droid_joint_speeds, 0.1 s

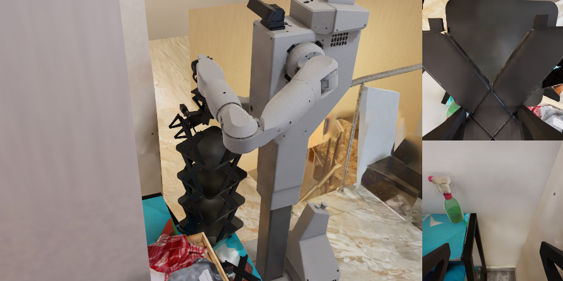R joints 32 -3 -3 126 -5 -25 0, 443 -242 270, 93 1 -36, 0 -100 -2, 89. L joints 80 30 -83 -123 -3 29 94, 344 -48 474, -12 -4 -99, -45 89 2, 51. Camera 879 1502 1443, -28 -78 -56, -94 34 0

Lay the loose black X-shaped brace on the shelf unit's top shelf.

[0.00, 0.00, 0.00, 0.00, 0.00, 0.00, 0.00, 0.01, -0.28, 0.07, -0.37, -0.04, -0.43, -0.05, -0.39, 0.88]
